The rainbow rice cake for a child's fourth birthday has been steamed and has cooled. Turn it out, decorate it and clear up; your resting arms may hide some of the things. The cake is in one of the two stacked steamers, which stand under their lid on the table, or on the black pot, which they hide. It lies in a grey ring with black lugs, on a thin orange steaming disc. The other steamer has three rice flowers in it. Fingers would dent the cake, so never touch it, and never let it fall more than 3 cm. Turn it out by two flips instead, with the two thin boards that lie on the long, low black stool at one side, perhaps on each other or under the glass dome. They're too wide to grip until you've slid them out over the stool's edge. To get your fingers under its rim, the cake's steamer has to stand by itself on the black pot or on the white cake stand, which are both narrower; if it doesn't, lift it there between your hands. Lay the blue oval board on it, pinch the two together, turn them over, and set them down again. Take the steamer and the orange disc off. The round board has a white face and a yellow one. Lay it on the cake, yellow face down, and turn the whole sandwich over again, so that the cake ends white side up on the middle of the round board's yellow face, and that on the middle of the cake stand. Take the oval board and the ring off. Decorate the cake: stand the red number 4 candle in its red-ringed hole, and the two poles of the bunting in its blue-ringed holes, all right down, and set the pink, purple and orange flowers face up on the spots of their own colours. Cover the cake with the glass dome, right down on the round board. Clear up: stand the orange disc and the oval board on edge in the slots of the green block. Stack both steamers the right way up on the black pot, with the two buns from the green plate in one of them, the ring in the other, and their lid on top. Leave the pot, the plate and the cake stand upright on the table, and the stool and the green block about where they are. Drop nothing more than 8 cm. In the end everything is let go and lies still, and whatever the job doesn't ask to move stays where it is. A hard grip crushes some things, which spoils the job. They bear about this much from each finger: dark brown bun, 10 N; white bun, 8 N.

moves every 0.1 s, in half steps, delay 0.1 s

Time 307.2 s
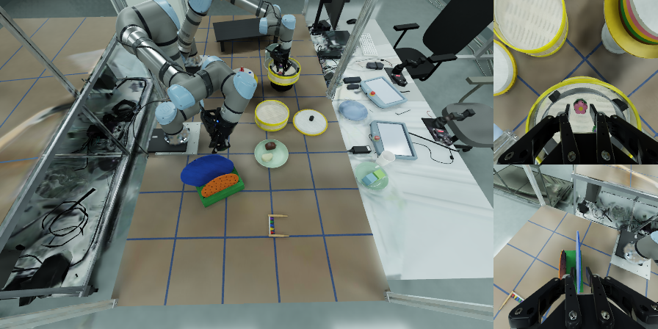C561 R461671364455586478455499589030 L553715549500600500428500569045

L498508500500500500460
L498504500500500500460
hold
L498502500500500500471
L498502500500500500471
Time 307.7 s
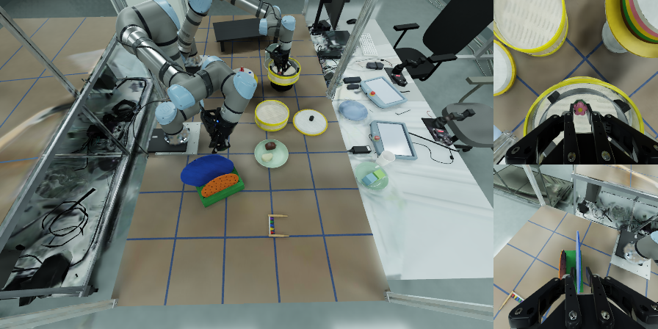C561 R461671364455586478455499589030 L553716549500600500428500569030

L498502500500500500471
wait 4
L498462500
L498422500
L498422500
L500432500
L500458500
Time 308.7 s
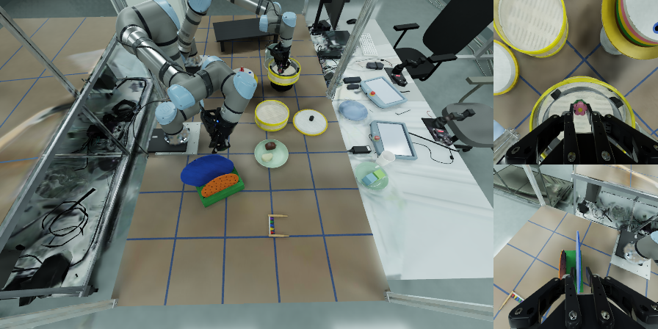C561 R461671364455586478455499589030 L553711549500600500428500569030

L500476500
L500488500
hold
hold
hold
